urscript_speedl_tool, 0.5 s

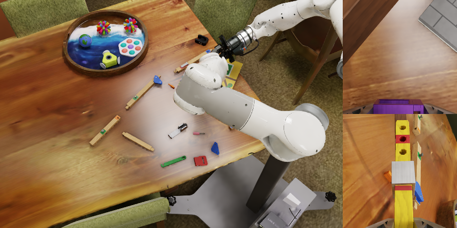R 172 1105 944, -84 32 -43, -45 -86 24, 12. L 132 1163 776, -5 97 25, 97 -1 25, 30. Camera 1204, 0 86 51, 100 0 0

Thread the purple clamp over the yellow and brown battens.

speedl(in_tool([0.026, -0.019, -0.020, 0.00, 0.02, -0.16]), a=5) # right
rq_move(255) # right
speedl(in_tool([-0.037, -0.005, -0.041, -0.37, -0.07, 0.37]), a=5) # left
rq_move(255) # left
